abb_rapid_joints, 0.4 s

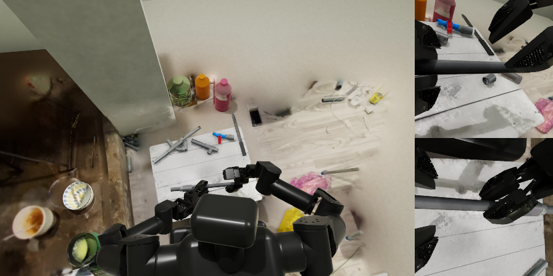R joints -21 -39 58 -100 8 30 47, 323 -60 171, 0 51 -86, 100 6 3, 51. L joints -14 42 -74 -90 -24 9 7, 318 45 136, 55 -60 -58, -73 1 -69, 21. Camera 57 43 1509, 37 -2 -93, -9 -100 -1
T_ROB_R: MoveAbsJ [-21.2,-38.7,57.6,-99.9,8.0,29.7,47.3], vmax, fine, tool0;
T_ROB_R: g_MoveTo 51.1;
T_ROB_L: MoveAbsJ [-14.1,42.4,-74.0,-89.8,-24.3,8.6,7.1], vmax, fine, tool0;
T_ROB_L: g_MoveTo 20.5;

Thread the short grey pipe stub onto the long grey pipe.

T_ROB_R: MoveAbsJ [-28.8,-40.5,67.1,-94.4,21.8,28.2,51.4], vmax, fine, tool0;
T_ROB_R: g_MoveTo 51.6;
T_ROB_L: MoveAbsJ [-20.1,45.5,-70.1,-88.3,-11.2,3.4,-9.8], vmax, fine, tool0;
T_ROB_L: g_MoveTo 0.0;
